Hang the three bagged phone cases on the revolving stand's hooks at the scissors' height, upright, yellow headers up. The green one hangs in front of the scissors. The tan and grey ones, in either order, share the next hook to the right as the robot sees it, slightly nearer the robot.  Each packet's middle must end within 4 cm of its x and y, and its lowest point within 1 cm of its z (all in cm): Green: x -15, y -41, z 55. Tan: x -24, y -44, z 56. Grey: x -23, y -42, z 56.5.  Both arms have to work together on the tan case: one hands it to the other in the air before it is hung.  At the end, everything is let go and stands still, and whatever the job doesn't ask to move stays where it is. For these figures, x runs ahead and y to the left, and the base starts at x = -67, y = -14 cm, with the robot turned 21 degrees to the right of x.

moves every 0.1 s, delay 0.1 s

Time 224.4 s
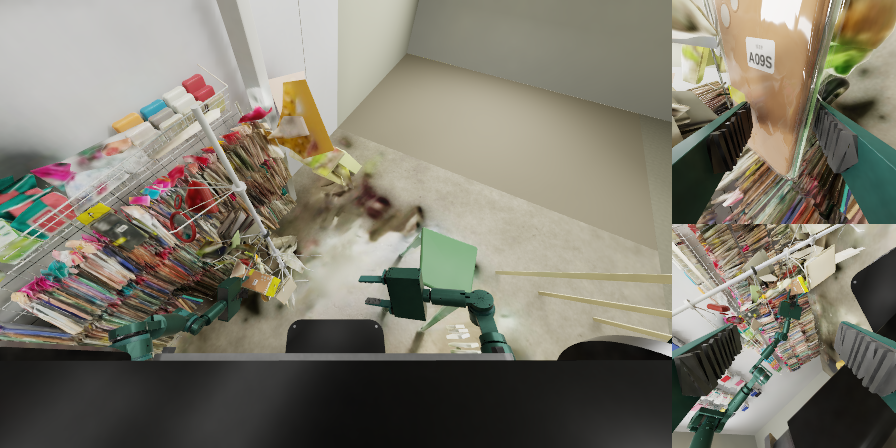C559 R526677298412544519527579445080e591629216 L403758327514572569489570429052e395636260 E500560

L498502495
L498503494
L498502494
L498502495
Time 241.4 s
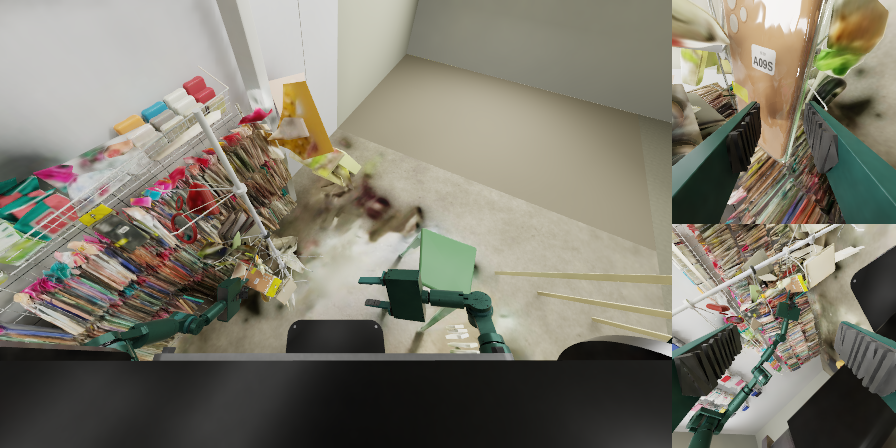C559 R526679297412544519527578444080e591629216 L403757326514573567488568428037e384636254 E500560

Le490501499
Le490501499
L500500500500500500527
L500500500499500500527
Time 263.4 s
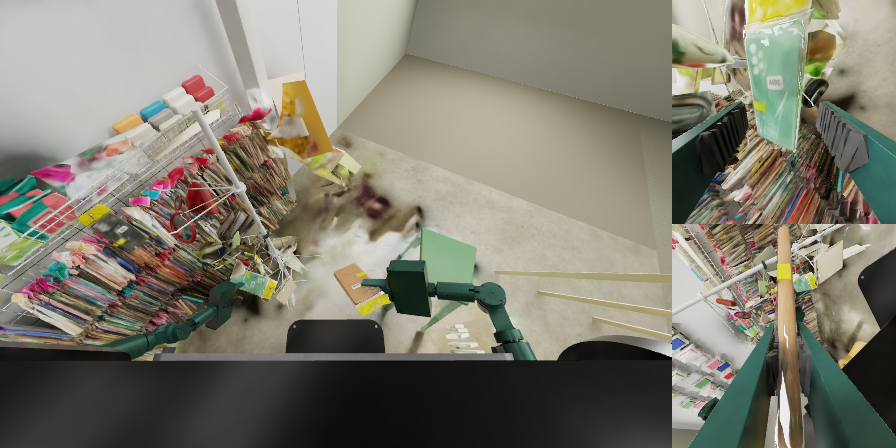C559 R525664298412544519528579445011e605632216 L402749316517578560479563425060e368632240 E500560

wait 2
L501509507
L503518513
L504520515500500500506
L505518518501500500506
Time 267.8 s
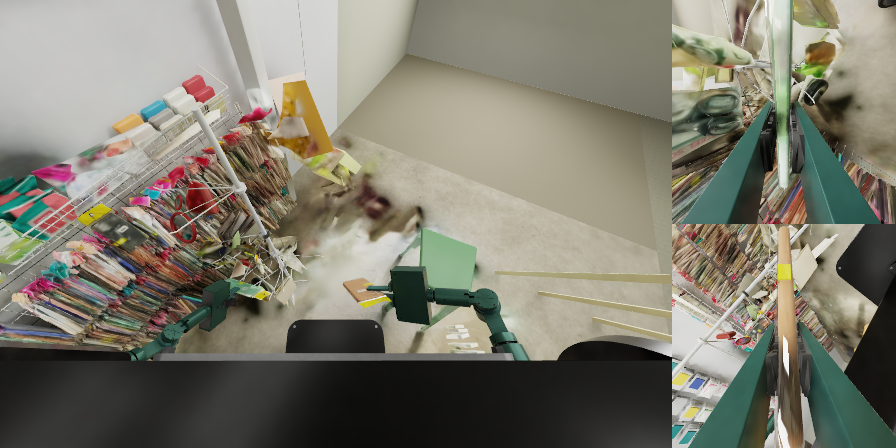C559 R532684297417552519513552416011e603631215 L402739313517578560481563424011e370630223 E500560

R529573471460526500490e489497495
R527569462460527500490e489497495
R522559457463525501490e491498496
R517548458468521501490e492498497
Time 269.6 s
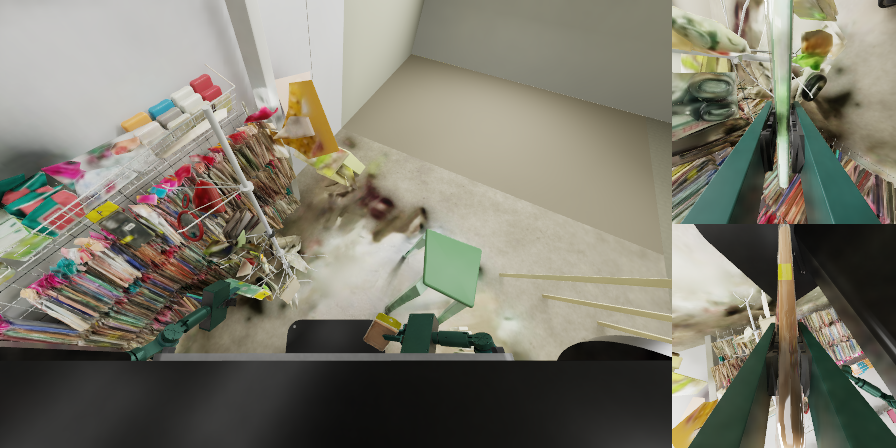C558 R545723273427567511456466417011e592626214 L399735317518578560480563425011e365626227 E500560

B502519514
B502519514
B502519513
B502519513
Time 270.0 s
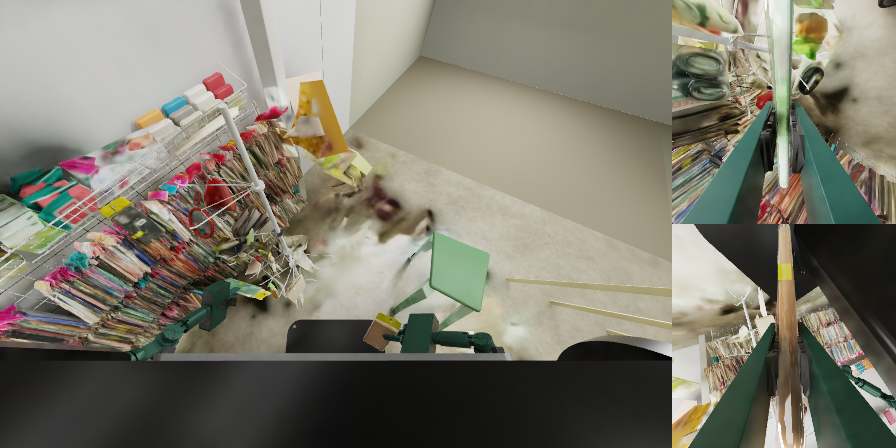C559 R542729270426567511456466417011e589632210 L395741313518578560481563425011e362632223 E500560

B502519514
B501520514
B501520514
B501520514
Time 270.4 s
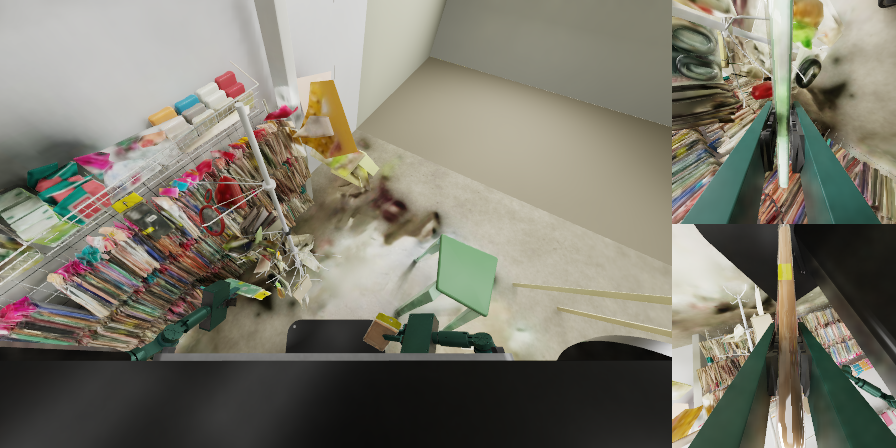C559 R542731273426567510458466416011e590634215 L395743315517578560482563424011e363634224 E500560

B502519514
B502519514
B502519513
B502519514
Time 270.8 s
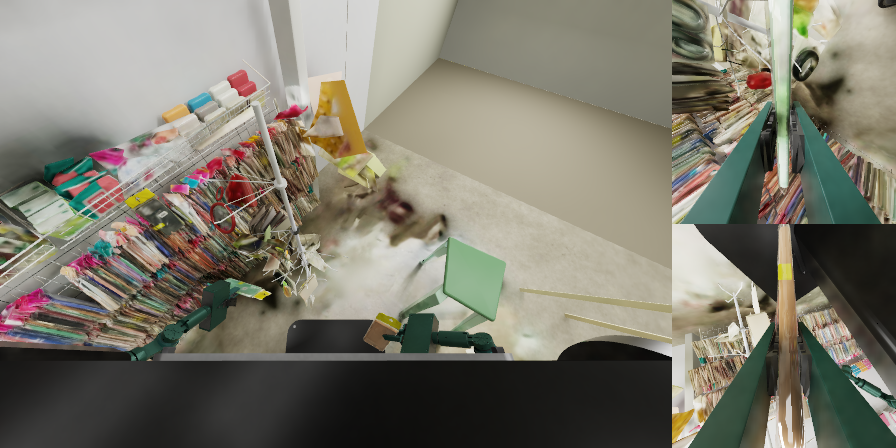C559 R545725271426567510457466416011e592628212 L398737313517578560481563424011e366628222 E500560

B502519513
B502519514
B501519514
B501519514
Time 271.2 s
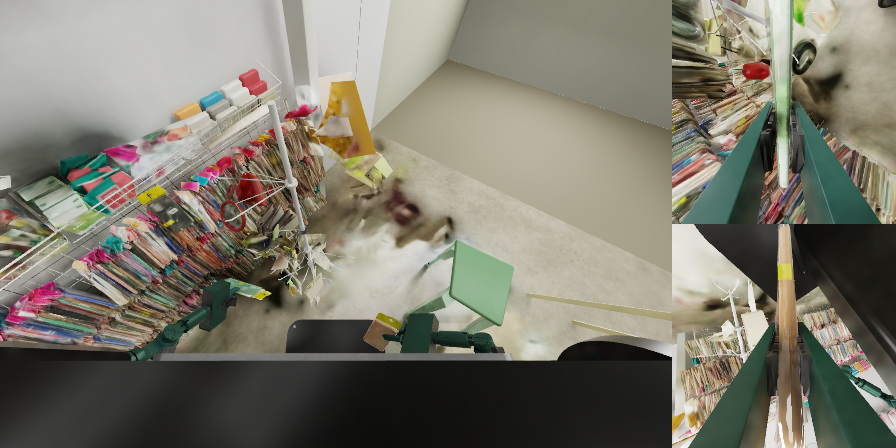C559 R541724272426567510458466416011e588626213 L393736314517578560482563424011e362626223 E500560

B501519514
B502519514
B502519514
B502519514
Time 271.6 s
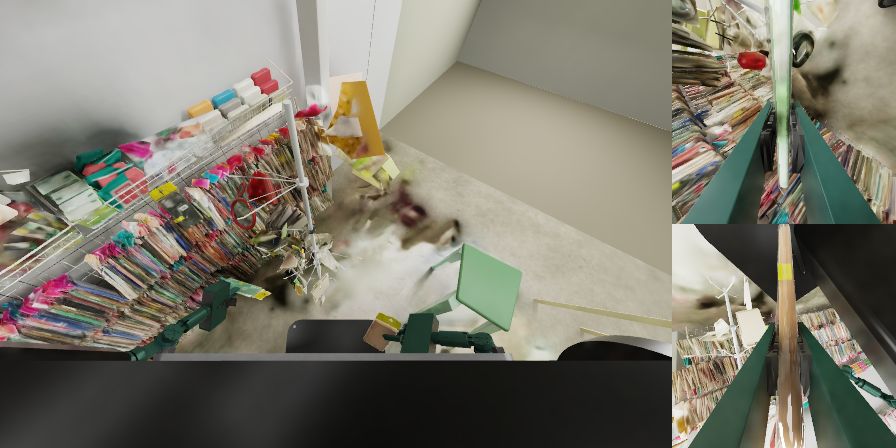C559 R542727270426567510458466416011e590630211 L395740312517578560481563424011e363630221 E500560

B502519514
B502519514
B502519514
B502520514
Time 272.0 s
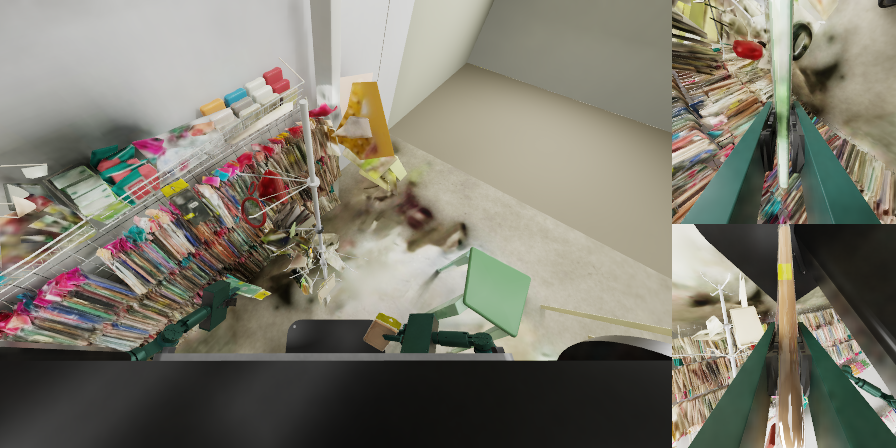C559 R545728272426567510458466416011e592630213 L398740314517578560482563424011e366630223 E500560

B502520513
B502520513
B502519513
B502519514
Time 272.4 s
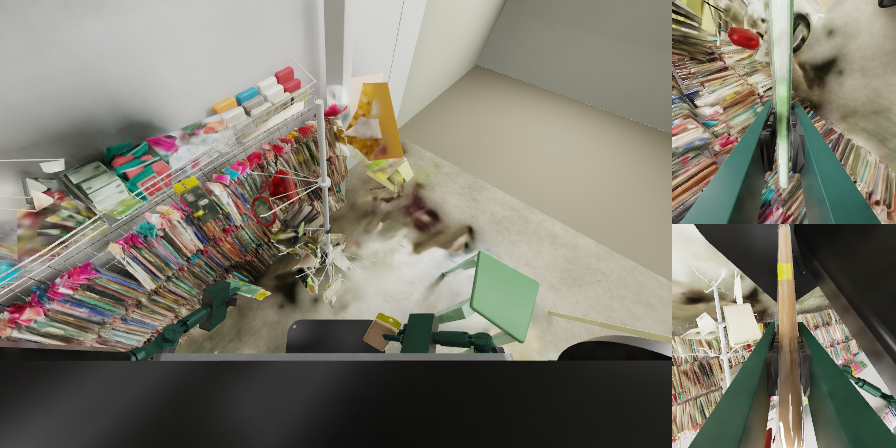C559 R540730268426567511456466417011e587632208 L394742311518578560480563425011e361632221 E500560

B501519514
B501519514
B502519514
B502519514
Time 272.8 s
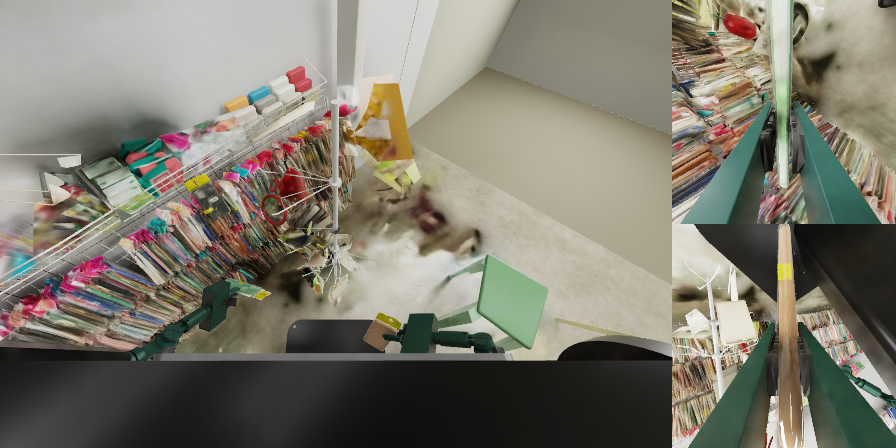C559 R543728272426567510457466416011e591631213 L396740314517578560481563424011e364631223 E500560

B502519514
B502519514
B502519513
B502519513
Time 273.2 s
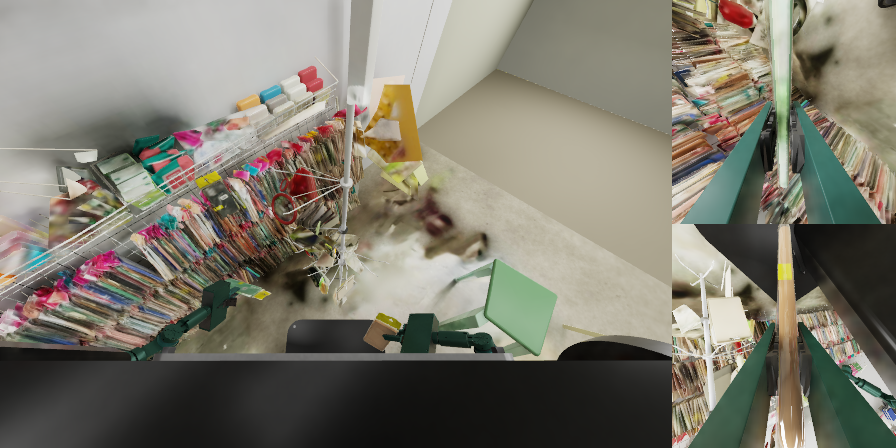C559 R542728270426567510457466416011e589631211 L395740312517578560481563424011e362631222 E500560

B502519513
B502519514
B502519514
B502519514
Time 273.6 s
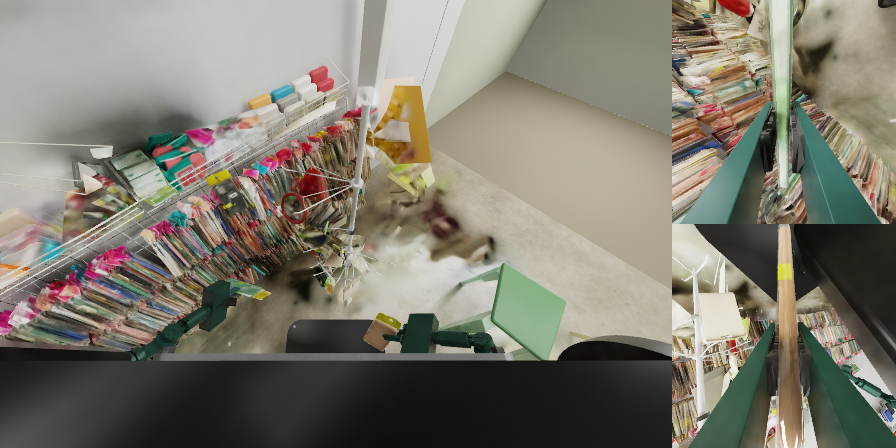C559 R538724272426567510457466416011e585627213 L391736315517578560481563424011e359627224 E500560

B502519514
B502519514
B502519514
B502519514
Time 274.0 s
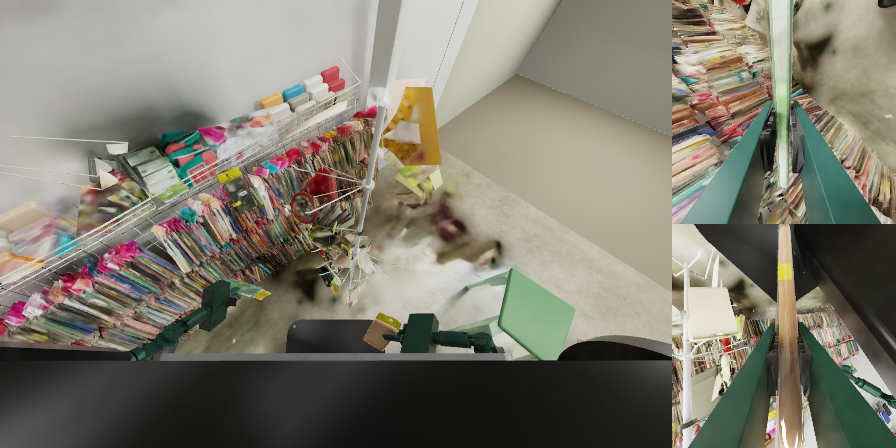C559 R547728269426567511457466417011e594630210 L400740312518578560481563424011e368630222 E500560

B502519514
B502519514
B502519513
B502519513
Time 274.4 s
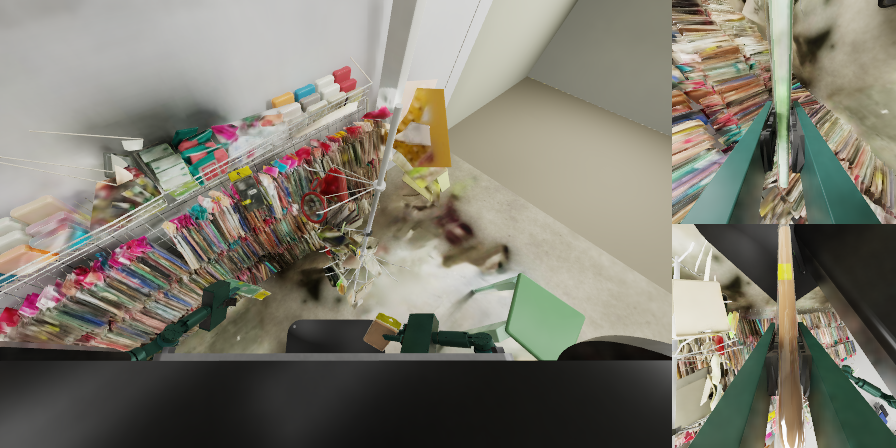C559 R541728275426567510458466416011e588631216 L394740316517578560482563424011e362631226 E500560

B502519513
B502519514
B502519514
B502519514
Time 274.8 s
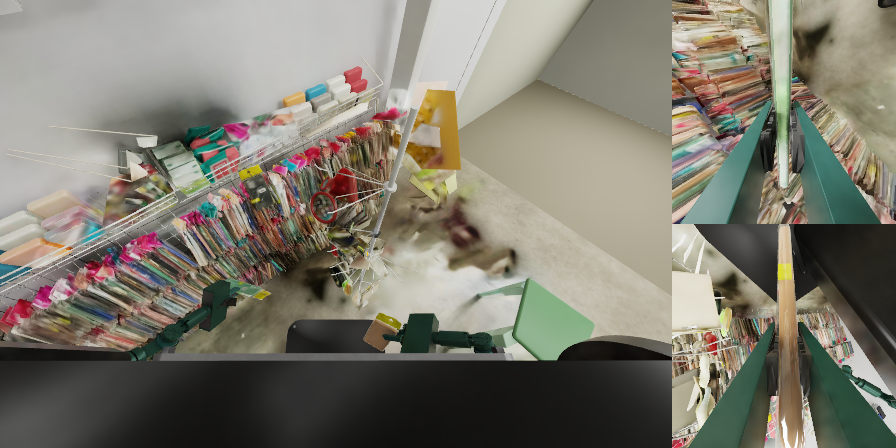C559 R541723269426567511457466417011e588626210 L395735313518578560481563425011e362626222 E500560

B502519514
B502519514
B502519514
B502519514
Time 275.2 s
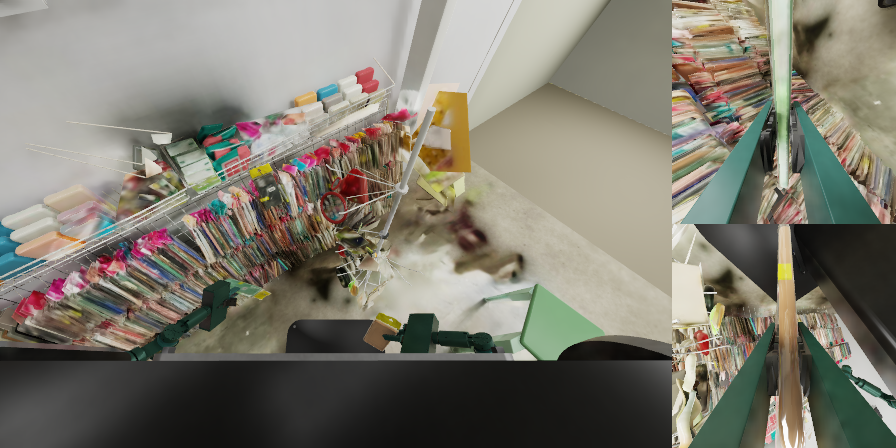C559 R541728269427567511456466417011e588630209 L395740313518578560480563425011e361630223 E500560

B502519513
B502519513
B502519514
B502519514
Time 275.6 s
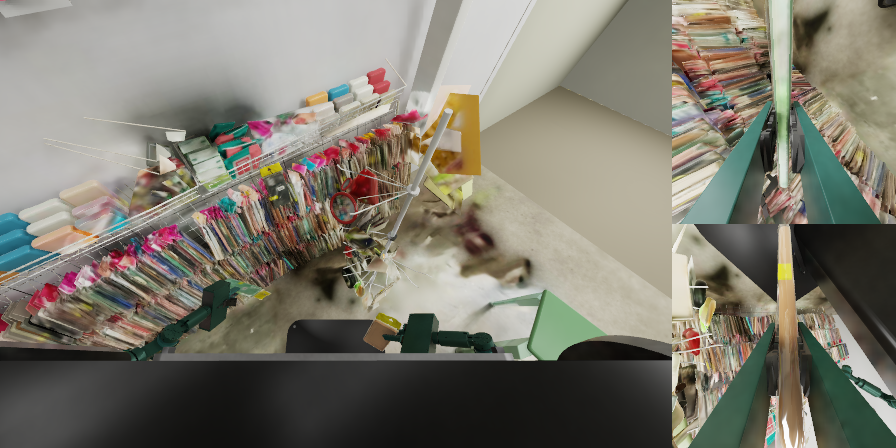C559 R543723271426567510458466416011e591626213 L396735313517578560482563424011e364626222 E500560

B502519514
B502519514
B502519513
B502519513
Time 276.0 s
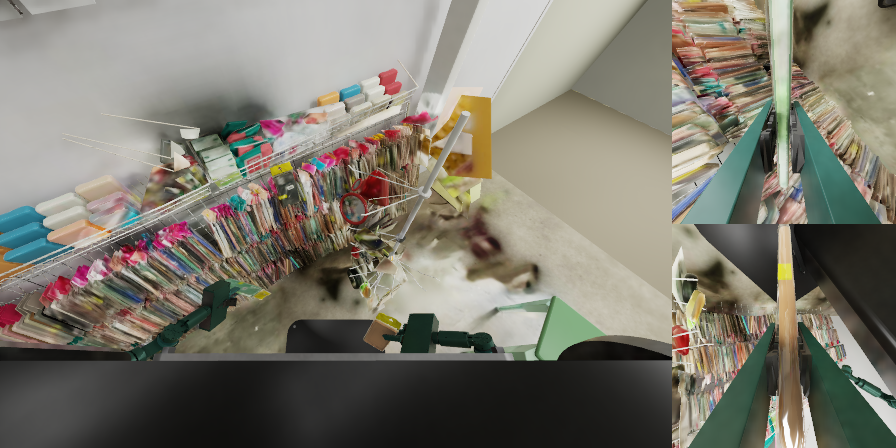C559 R537729269426567511457466417011e584632210 L390742312518578560481563425011e358632222 E500560

B502519514
B502519514
B502519514
B502519514
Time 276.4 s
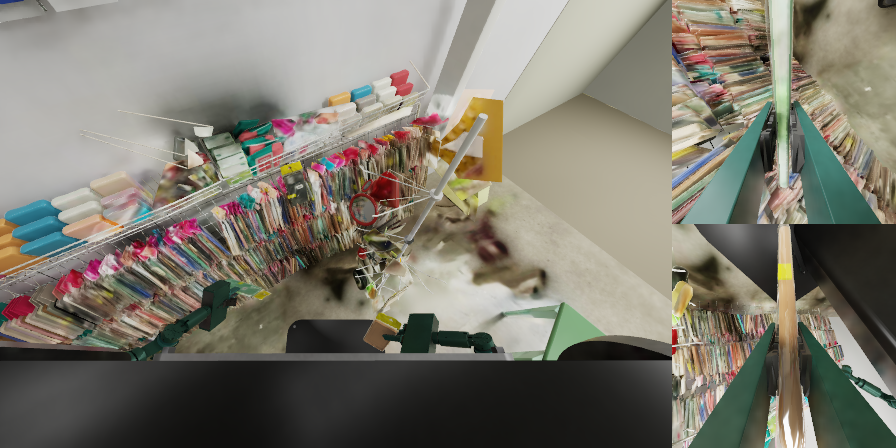C559 R545726270426567510457466416011e593629211 L398738312517578560481563424011e366629222 E500560

B502519514
B502519513
B502519514
B502519514
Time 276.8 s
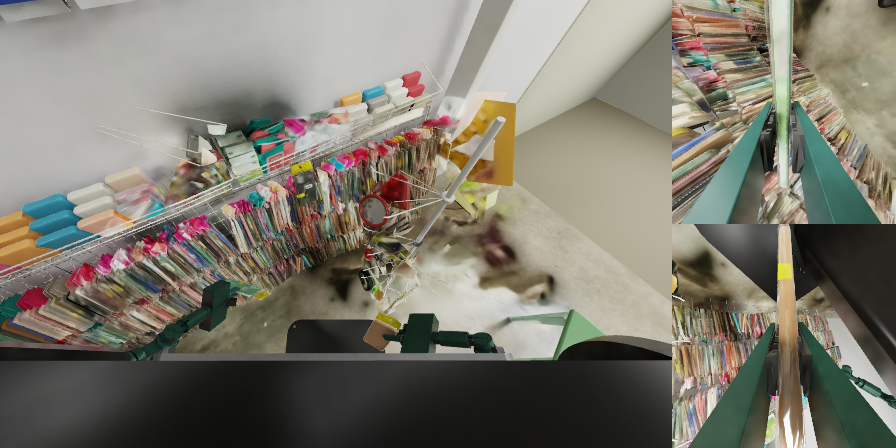C559 R542727271426567511456466417011e589629212 L396739315518578560480563425011e363630225 E500560

B502518514
B502513510
B502509506
hold
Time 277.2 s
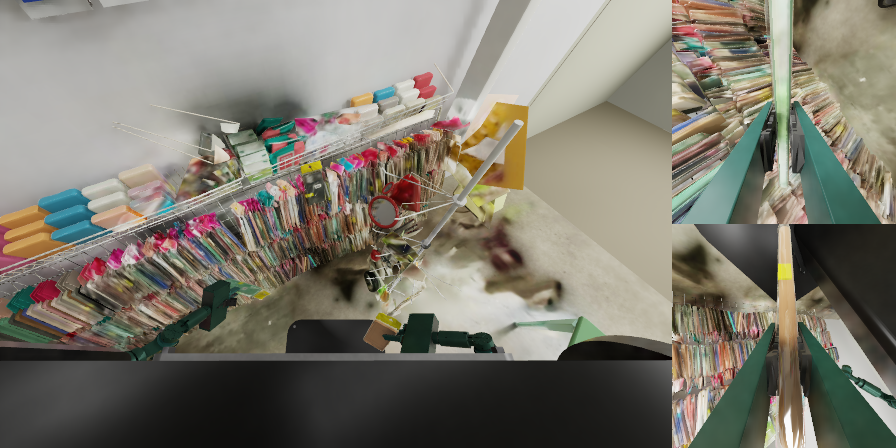C559 R542732271426567511457466417011e589634212 L395744314518578560481563425011e362634224 E500560

hold
hold
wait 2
R506504529504508497490e493502507
R522510580510522493490e482505521
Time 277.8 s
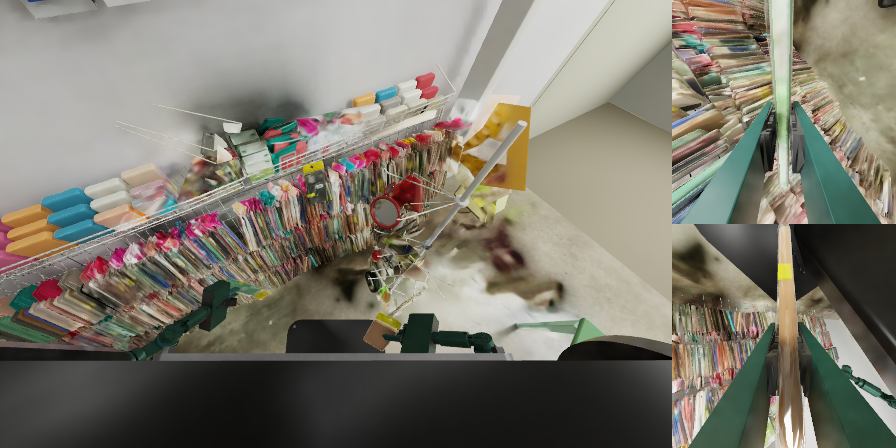C559 R543728272427567513454467418011e588630211 L396740313518578560480563425011e363630223 E500560

R527509586511524493490e481506525
R514503541505512497490e491503512
R503500508
hold
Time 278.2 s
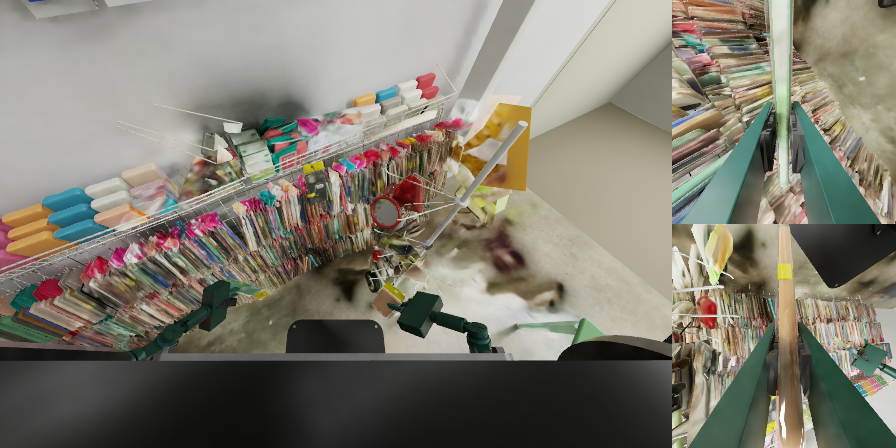C559 R551730297439569538434480428011e583632218 L396740313518578560480563425011e363630223 E500560

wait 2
L510501502499500497490e499502506
L537503506495499488490e506506515
L574501511491498478490e517512524
L604491516487498470490e526515534
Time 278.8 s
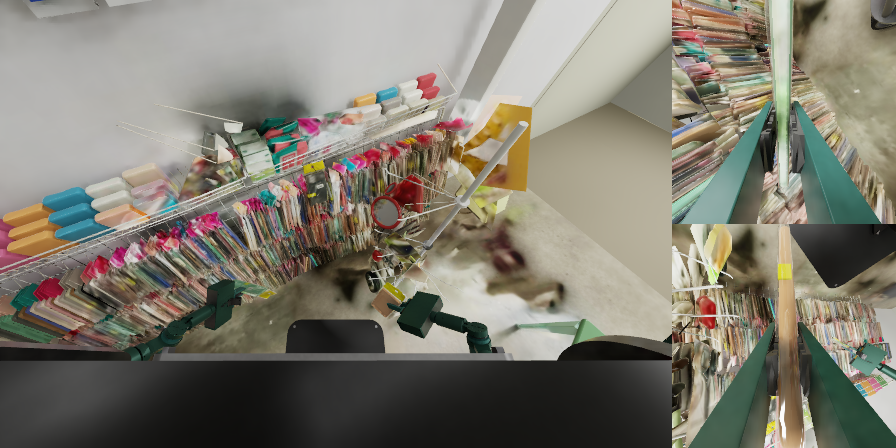C559 R551730297438569538434480428011e583632218 L406741314526579556489560421011e364632228 E500560

L629475518483499463490e531515544
L637456516482503461490e535512548
L635436515481505461490e537507550
L624421511481507463490e537503550
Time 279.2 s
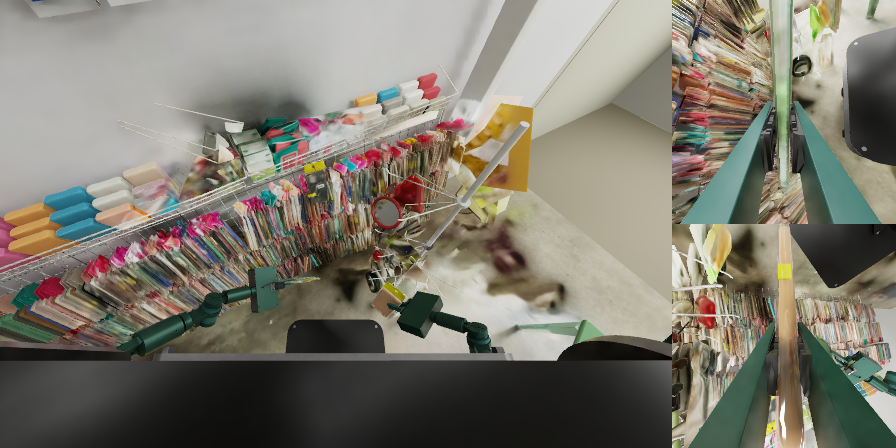C559 R551730297438569538434480428011e583632218 L461727320567565536515535408011e378637246 E500560

L604415507484509468490e534498546
L581420504486510473490e529495540
L556436501489508480490e523495530
L531460500494505488490e513496517
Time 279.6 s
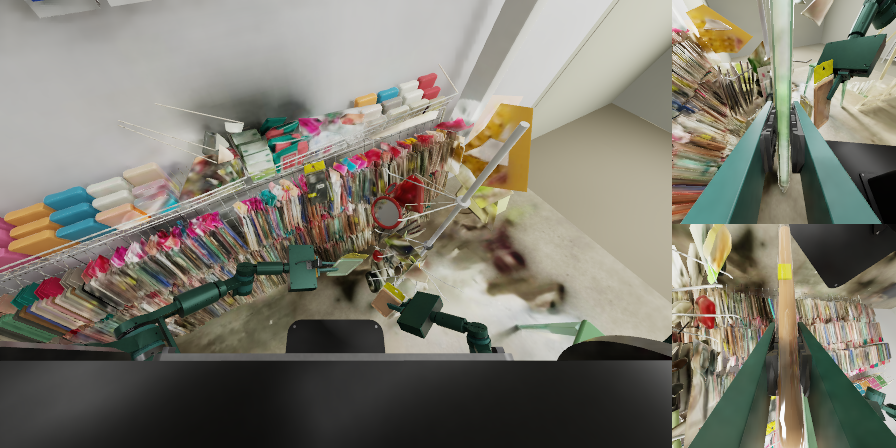C559 R551730297438569538434480428011e583632217 L502693323593533513512505401011e391636263 E500560

L511485501499502496490e505499507
L502498500
hold
hold
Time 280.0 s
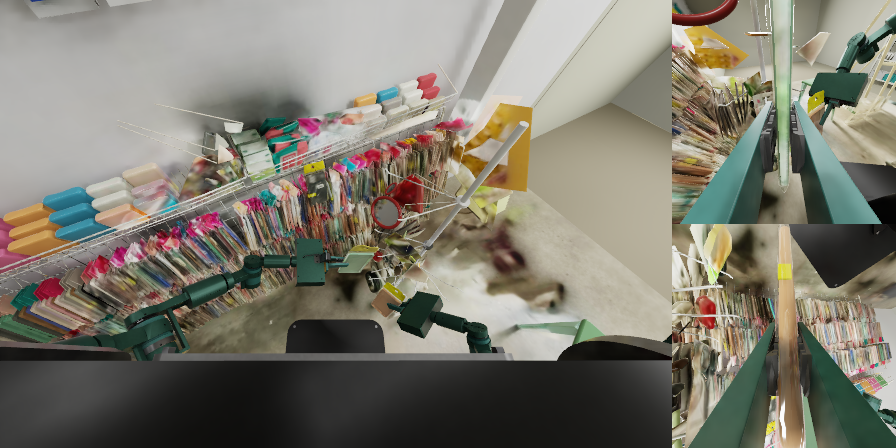C559 R551730297438569538434480428011e583632217 L509685322596526509509500400011e394636266 E500560

hold
L501502490e498502493
L502506464e493506473
L503507437499501501490e488508452
L502502421e484506438
L499496423499499500490e482501435
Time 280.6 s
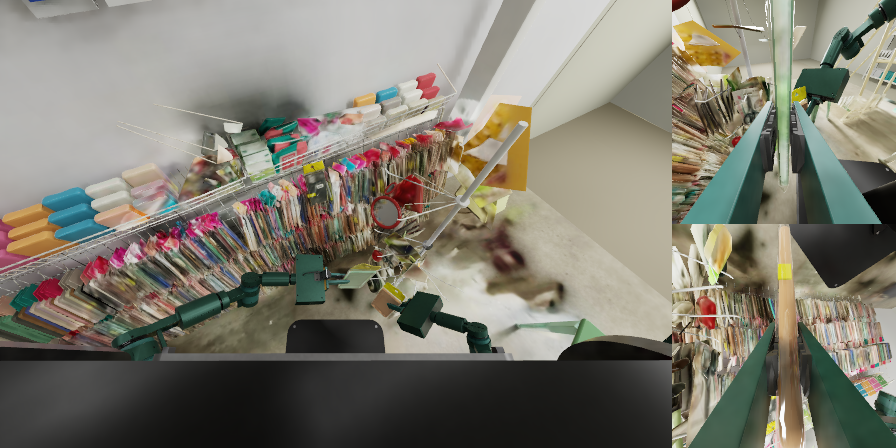C559 R551730297438569538434480428011e583632218 L509687304596528508508500400011e391637254 E500560

L498491437499497499490e485497443
L497492462e490496463
L499497484e496498485
L500500497
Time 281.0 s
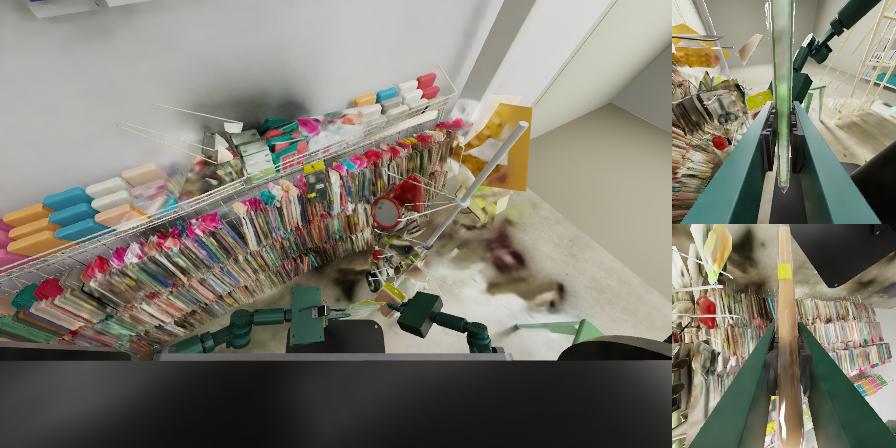C559 R551730297438569538434480428011e583632218 L509684281596527510510500401011e385637234 E500560

hold
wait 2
R502495507e501501502
R508484520e504503505
R510482522e505504506
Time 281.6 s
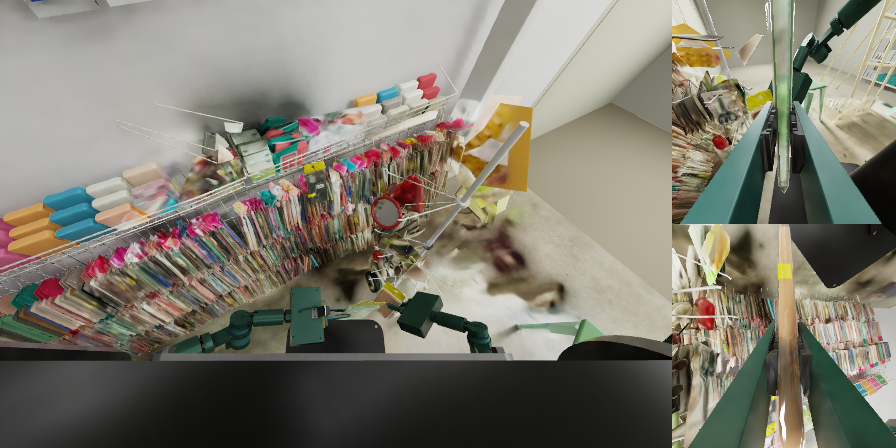C559 R551728298438569537434478428011e583632218 L509684281596527510510500401011e385637233 E500560

R505492511e502502503
R501499502
hold
hold
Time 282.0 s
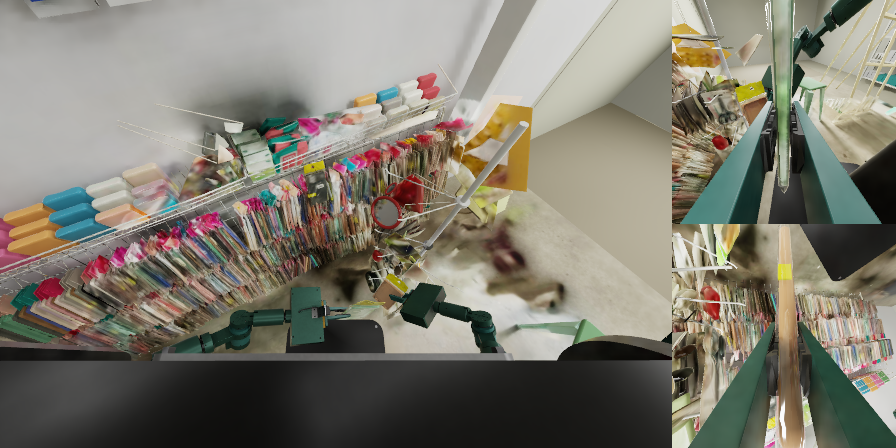C559 R553724304438569538434479428011e584633219 L509684281596527510510500401011e385637233 E500560

hold
R504501501
R507502502
R508503503
R507503505e521504499
R506503506e523505500
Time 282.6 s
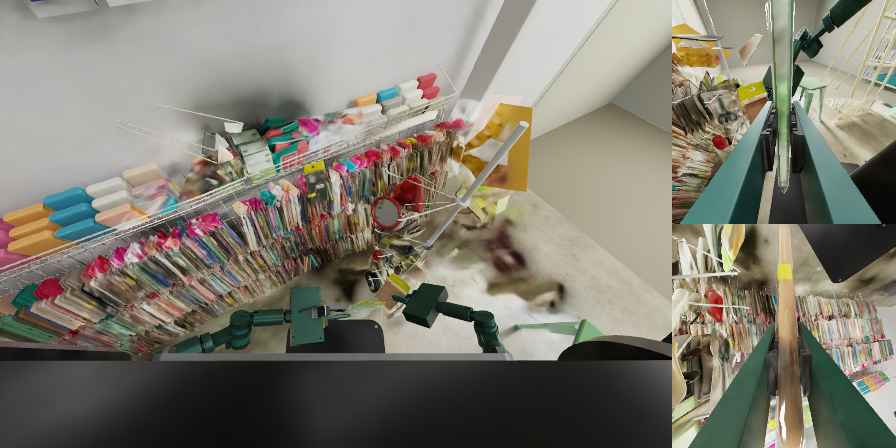C559 R555725304438569537433479428011e587634220 L509684281596527510510500401011e385637233 E500560

R505504504
R504504504
R502503504
R502502505e512502502
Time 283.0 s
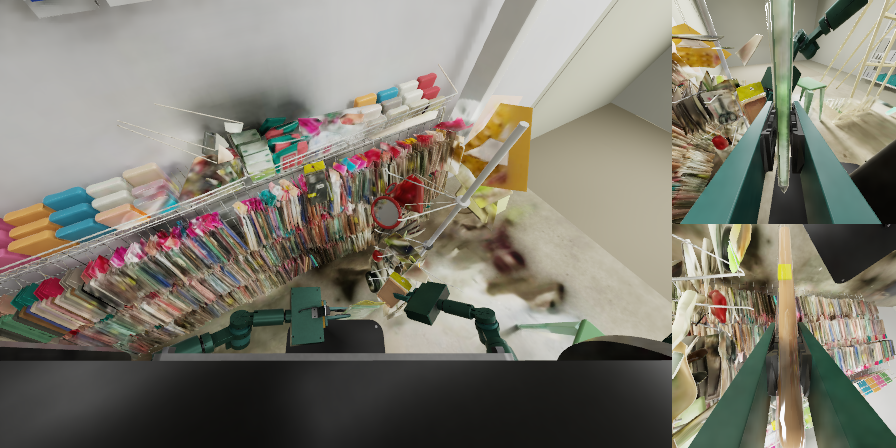C559 R557727306438569537433479428011e592635221 L509684281596527510510500401011e385637233 E500560

R502502505e514503502
R502503504
R501503503
R500501502
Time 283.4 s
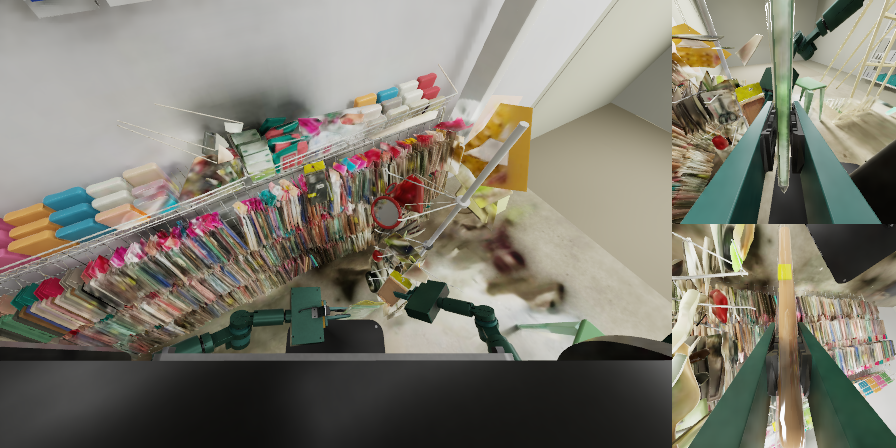C559 R558728307438569537434479428011e596636222 L509684281596527510510500401011e385637233 E500560

hold
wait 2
R504501504
R508502507
R508502508
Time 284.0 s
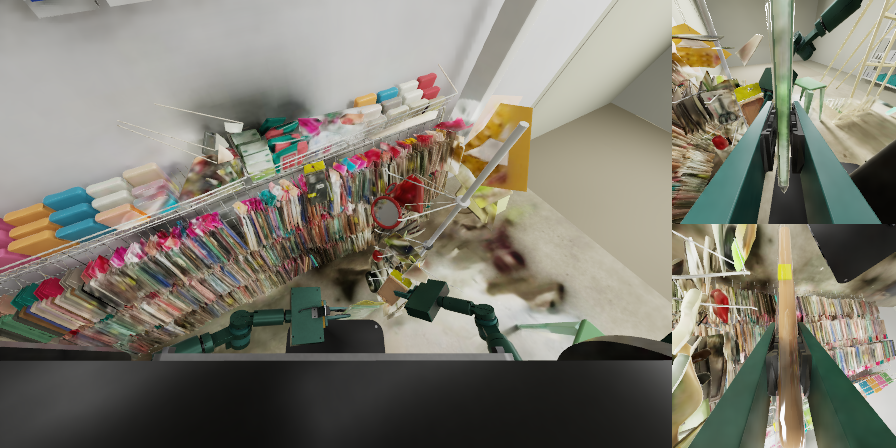C559 R559728309438569537434479428011e596636224 L509684281596527510510500401011e385637233 E500560

R508503509
R504502506500500499529
R501500502500500499529
R500500500500500500522
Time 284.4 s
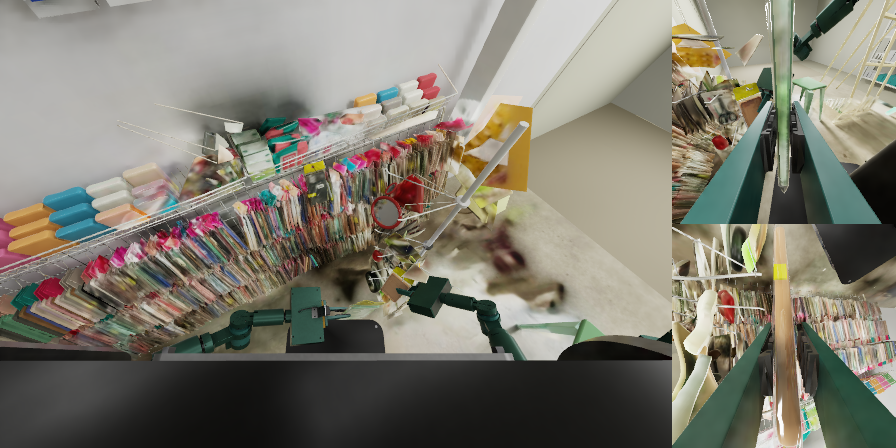C559 R562729311439570537434479428023e598637226 L509684281596527510510500401011e385637233 E500560

R500501500500500500510
hold
hold
hold
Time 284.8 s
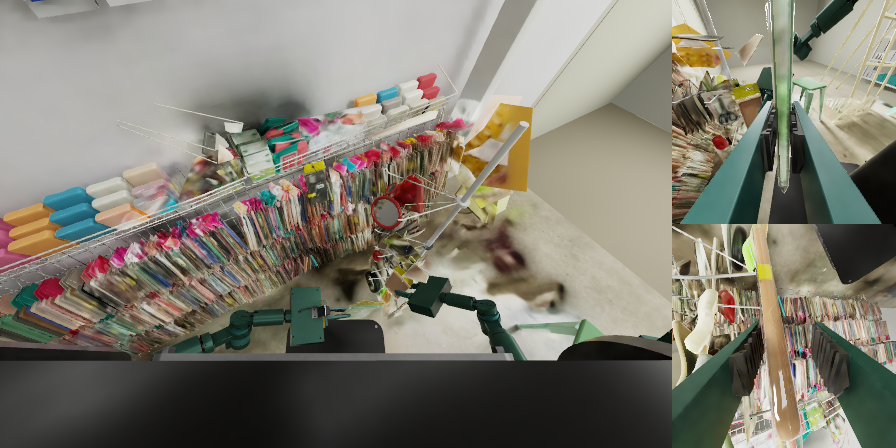C559 R562729312439570537433480428039e599637226 L509684281596527510510500401011e385637233 E500560

R511490490
R521480481
R526477474499500500529
R528474473500500500529
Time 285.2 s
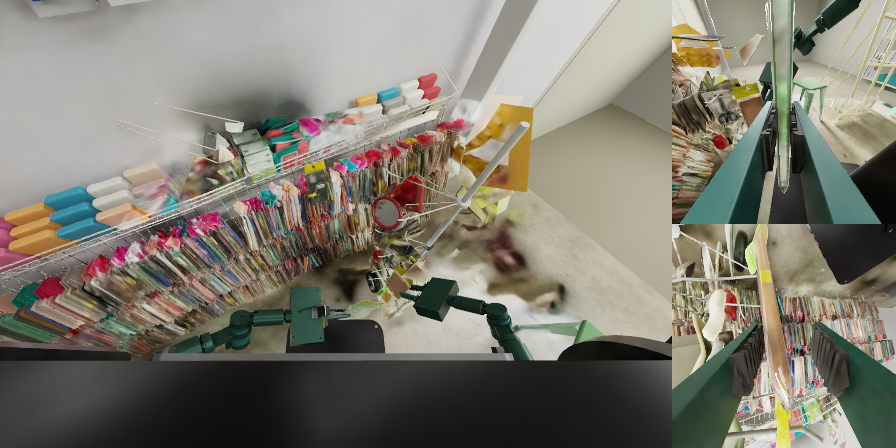C559 R566723307438569537433479428043e601635220 L509684281596527510510500401011e385637234 E500560

R516485485500500500521
R504498495499500500509
hold
hold
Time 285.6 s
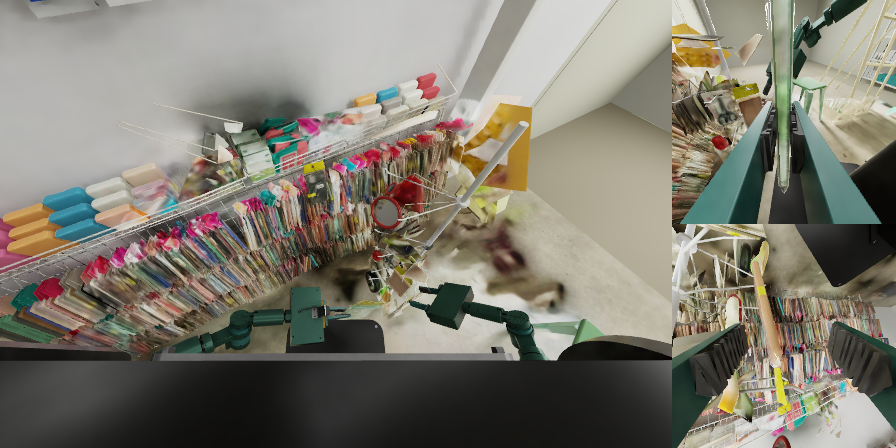C559 R573718301439570537433479429069e605633213 L509684281596527510510500401011e385637233 E500560

hold
L498501502501500500490e499500500
L493501506504501500490e498500500
L486502511508502500490e496500501
L480502516512502499490e494500501
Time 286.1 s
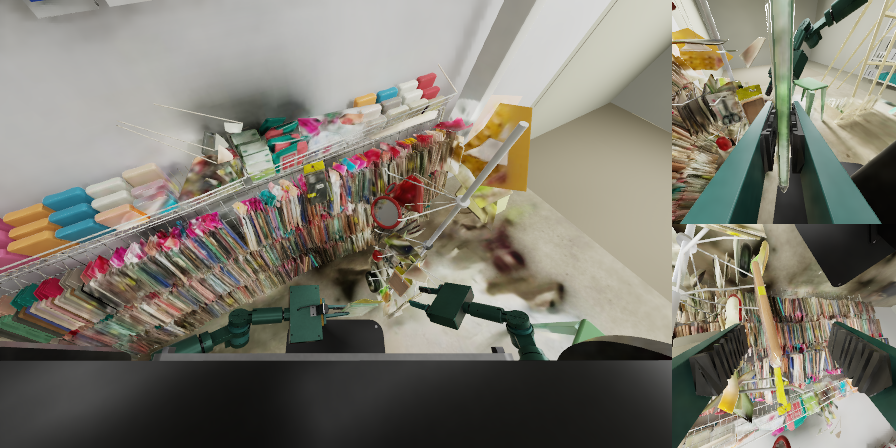C559 R573718301439570537433479429069e605633213 L507683283596526511510504401011e385637233 E500560

L475501520514502499490e493500502
L470500523516503499490e492501502
L465499524518503498490e492501503
L462496524520502498490e491500502
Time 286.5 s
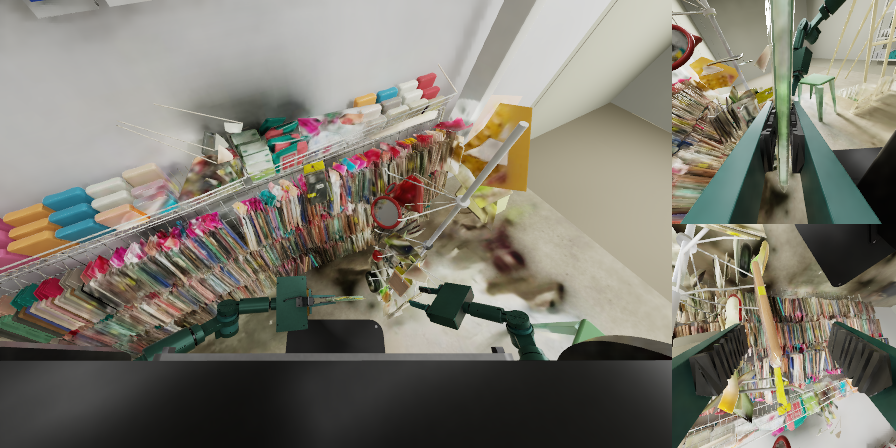C559 R573718301439570537433479429069e605633213 L495683292597521512506527404011e382637234 E500560

L460494524521501497490e491500502
L461492522521501497490e492500502
L461490521520500497490e492500502
L464490517519500498490e492500502
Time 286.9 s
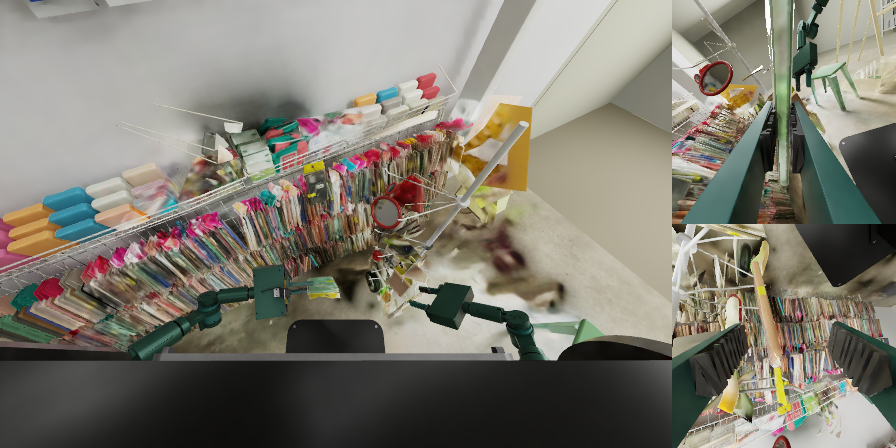C559 R573718301439570537433479429069e605633213 L479681302598513516506556417011e378637235 E500560

L467490515517499498490e493500502
L472491512514499498490e495500501
L479493508511499498490e496500501
L489496504507500499490e498500501
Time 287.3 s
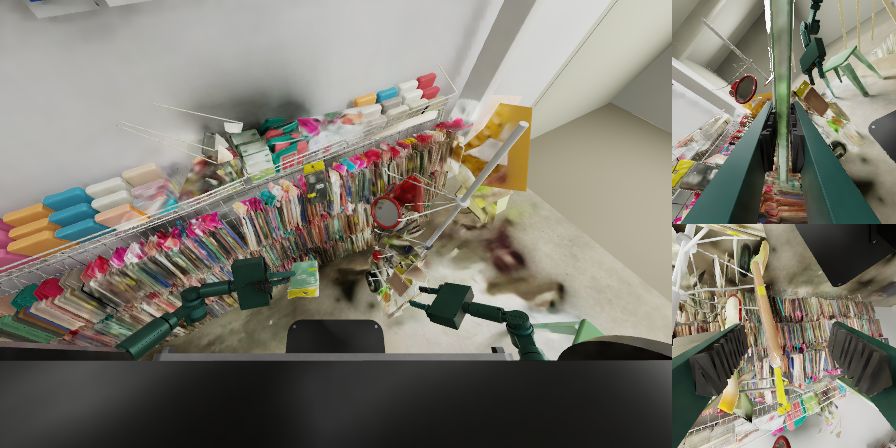C559 R573718301439570537433479429069e605633213 L465676308598506519509574433011e376636235 E500560

L496499502e499500500
hold
hold
hold
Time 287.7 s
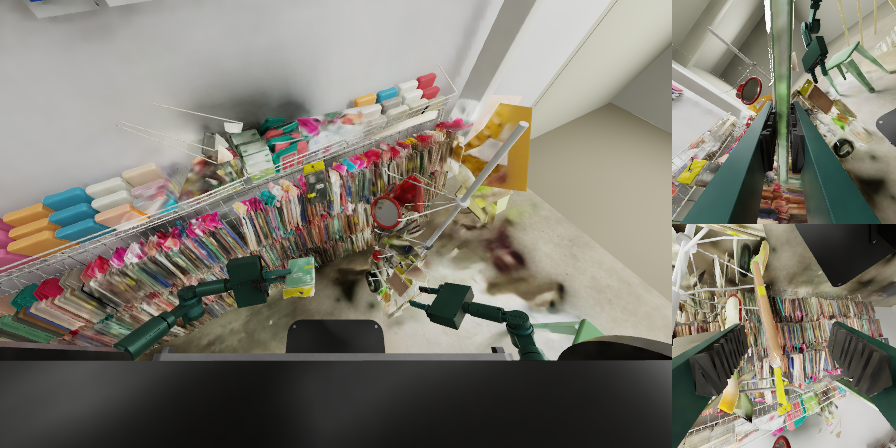C559 R573718301439570537433479429069e604633213 L464675309598504519509577436011e375636236 E500560

hold
R494509491500497498500e499500498
R479529469500488492500e497498494
R462546442500477487500e495496490
R453551423501470485500e494494488
R454544419503467486500e494493487
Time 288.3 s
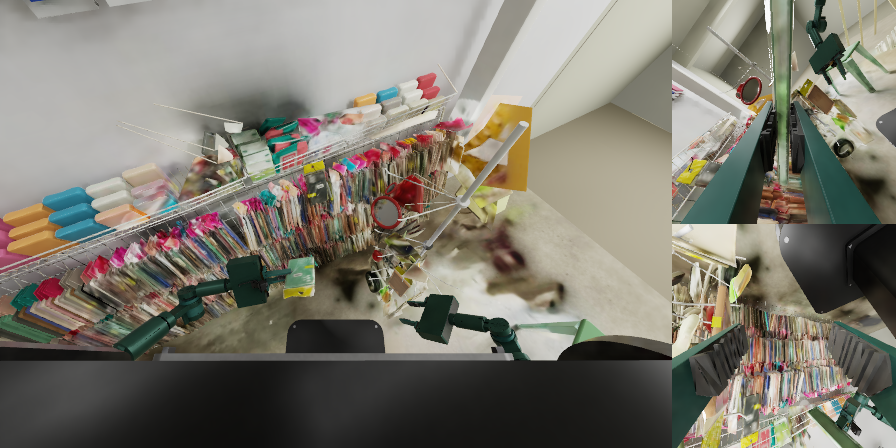C559 R561731285442578523451488414069e603632211 L464675309598504519509577436011e375636236 E500560

R461532427505469489500e495494489
R477517454504479494500e498496493
R491506482501492498500e499499497
R499501498
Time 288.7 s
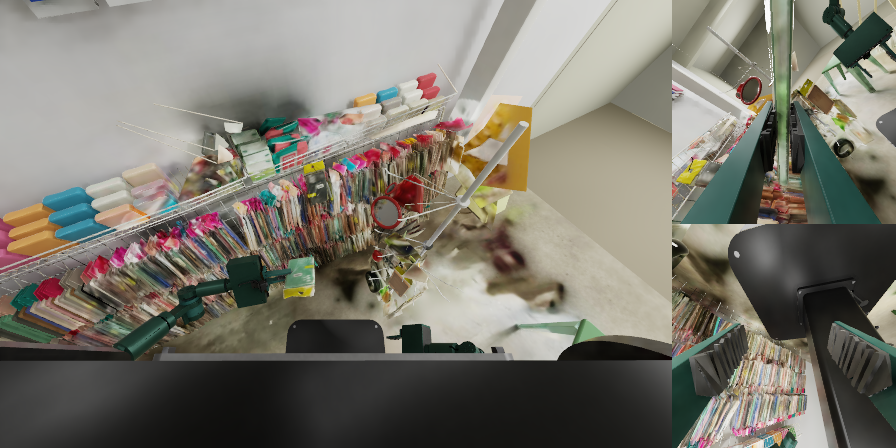C559 R547743258447585505485497401069e602629206 L464675309598504519509577436011e375636236 E500560

hold
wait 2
R481489520507496502500e495502504
R435452569526486507500e485505514
R389400614545478512500e476509526
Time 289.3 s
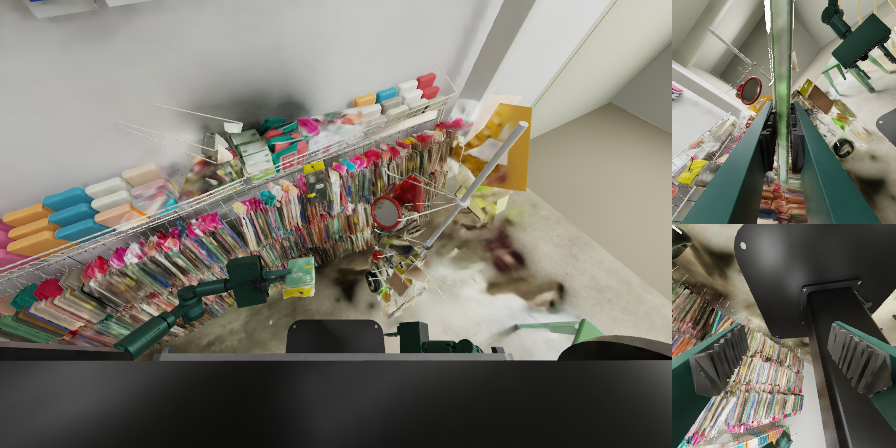C559 R541738266445583511492507401069e600630208 L464675309598504519509577436011e375636236 E500560

R428430572529487508500e484506518
R429410564532489509500e483504518
R412368574544485511500e479505524
R446411545526492508500e485503516
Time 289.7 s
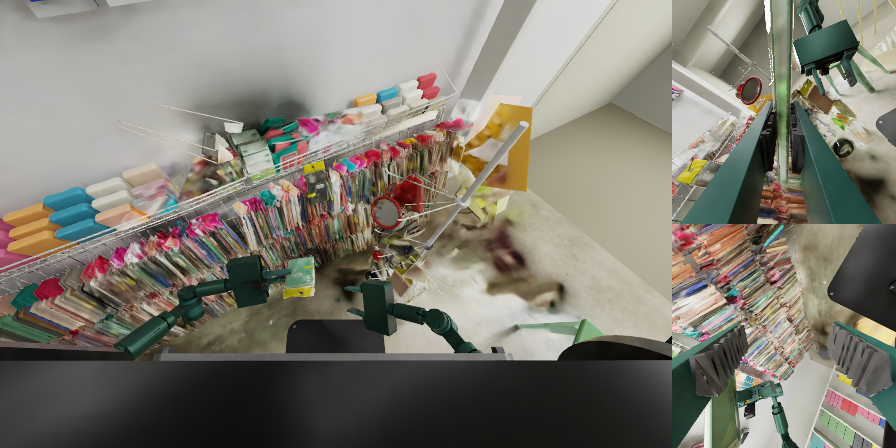C559 R503696303428559537509561421069e593632216 L464675309598504519509577436011e375636236 E500560

R476455516513496504500e493501508
R487476508508498502500e497501504
R495491504
hold
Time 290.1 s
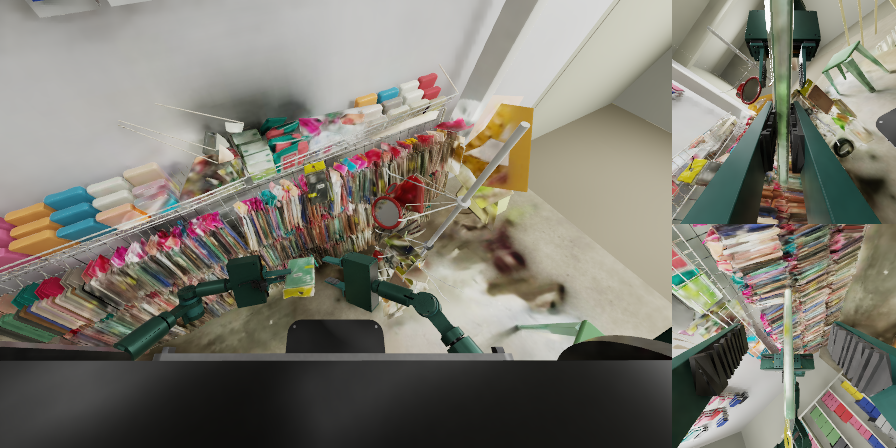C559 R490675312422545544509577437069e588633221 L464675309598504519509577436011e375636236 E500560

hold
hold
R492494498500500500484 L508493501
R483487497500500500484 L517486502499499500490
